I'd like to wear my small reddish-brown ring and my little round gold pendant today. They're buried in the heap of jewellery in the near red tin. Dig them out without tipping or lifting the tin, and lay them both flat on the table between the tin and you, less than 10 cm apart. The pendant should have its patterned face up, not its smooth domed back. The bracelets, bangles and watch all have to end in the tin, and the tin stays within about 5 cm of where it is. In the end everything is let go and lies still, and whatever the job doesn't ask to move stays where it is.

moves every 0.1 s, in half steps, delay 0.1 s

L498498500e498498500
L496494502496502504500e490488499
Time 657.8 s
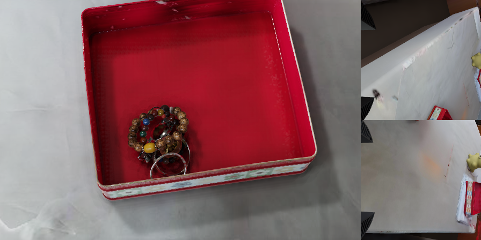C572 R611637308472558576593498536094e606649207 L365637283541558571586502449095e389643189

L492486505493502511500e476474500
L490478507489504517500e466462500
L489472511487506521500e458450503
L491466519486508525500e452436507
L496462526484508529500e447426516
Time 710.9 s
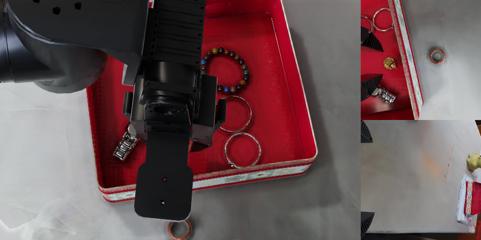C572 R611637308472558576593498536094e606649207 L497671299500600501401500511035e414594284

L495538488498510502500e506510502
L498508498
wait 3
L500502502
L500504502
L500504500
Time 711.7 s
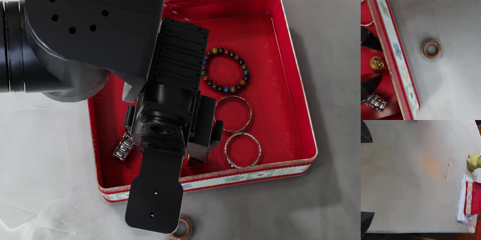C572 R611637308472558576593498536094e606649207 L496678298500600500402500518035e416596284

L500506498
L500508498
L500506498
L502506500
L502506500
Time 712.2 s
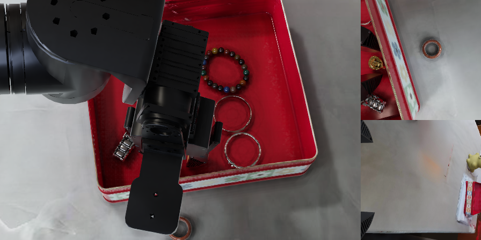C572 R611637308472558576593498536094e606649207 L496679298500600500402500518035e416596284

L500506500
L500506500
L500500500
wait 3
L500500500500500500476
L500500500500500500476
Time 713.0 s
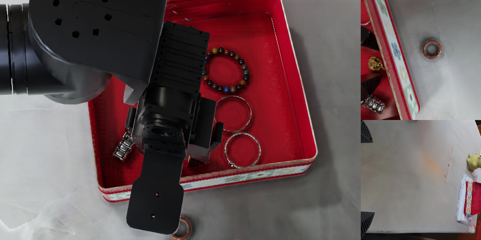C572 R611637308472558576593498536094e606649207 L496679298500600500402500518029e416596284

L500502500500500500481
L500504498500500500488
L500504498500500500488
L500502498500500500488
L500478498
L500454498
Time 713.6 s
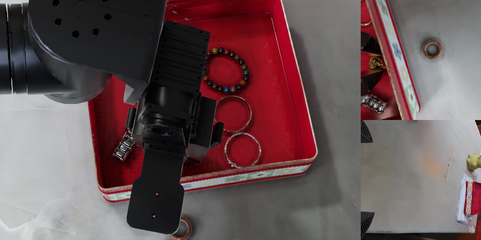C572 R611637308472558576593498536094e606649207 L496678297499600500402499518023e416595284

L500414502
L498390502
L486394477504488498490
L472410448502476498490
L465424424502472500490
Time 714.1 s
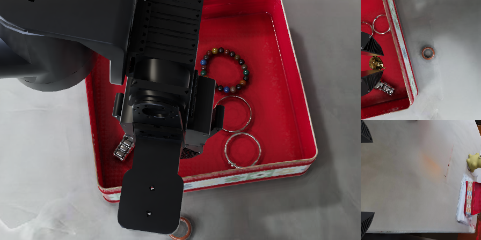C572 R611637308472558576593498536094e606649207 L494658293499600499401500511023e411586282

L462428418502470500490
L465438426502474500490
L470446440504478500490e465450464
L484470467504488500490e482462477
L494488494
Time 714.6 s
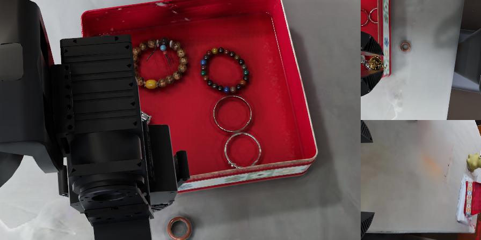C572 R611637308472558576593498536094e606649207 L486642275500600500401500487023e400577274

hold
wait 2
L498520502e500508502
L500576506500498500490e505526512
L496636500e512548521
L489666481494500502490e516560523
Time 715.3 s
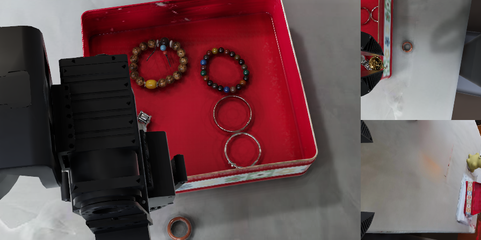C572 R611637308472558576593498536094e606649207 L486656278501600503401501485023e400579274

L483652465494502502490e515556519
L485602465496502502490e511540513
L492544478e506518506
L499510492
hold
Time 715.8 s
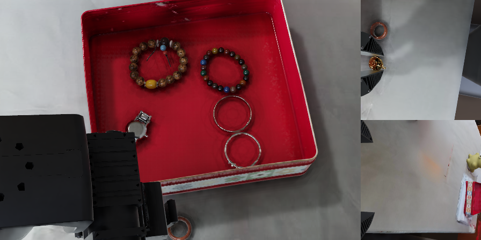C572 R611637308472558576593498536094e606649207 L484677273500600500401500486023e402588277

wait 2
L500508500
L500514500
L500510498498500500514
L500502500498500500511
L500500500500500500509
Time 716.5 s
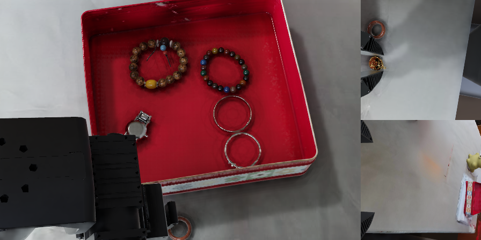C572 R611637308472558576593498536094e606649207 L484679272500600499401500486031e402588277

hold
hold
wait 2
L488480501
L476462500
L460434505
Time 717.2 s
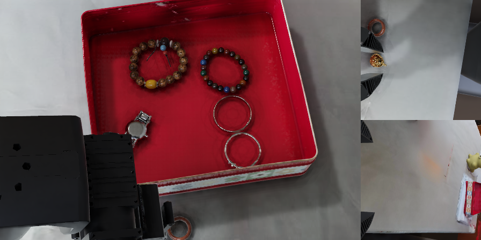C572 R611637308472558576593498536094e606649207 L482677272500600499401500486033e400587275

L448416504
L446408508
L446406508
L454420507
L463434509
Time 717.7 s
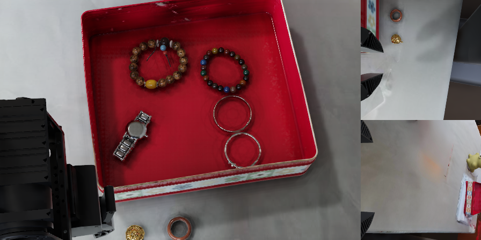C572 R611637308472558576593498536094e606649207 L468655272500600499401500486033e385580261

L478464506
L494486506
hold
hold
hold
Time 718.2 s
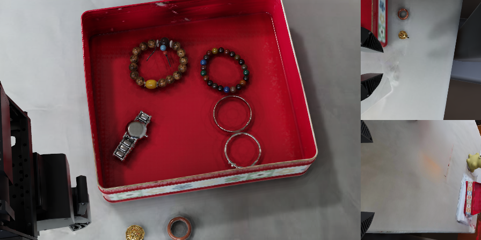C572 R611637308472558576593498536094e606649207 L466651272500600500401500486033e381579256

hold
hold
hold
hold
hold
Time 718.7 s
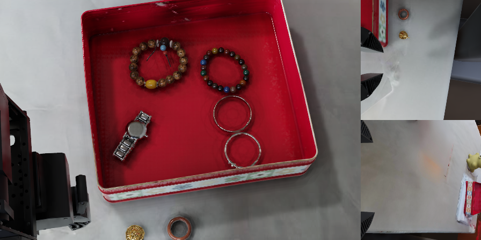C572 R611637308472558576593498536094e606649207 L465650273500600500401500486033e381579256

hold
hold
hold
hold
hold
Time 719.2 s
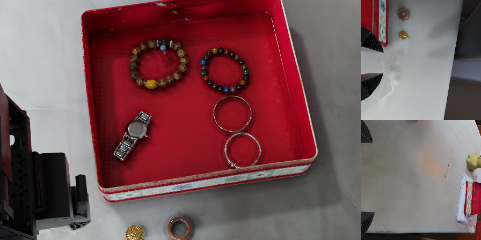C572 R611637308472558576593498536094e606649207 L465650273500600500401500486033e381579256

done
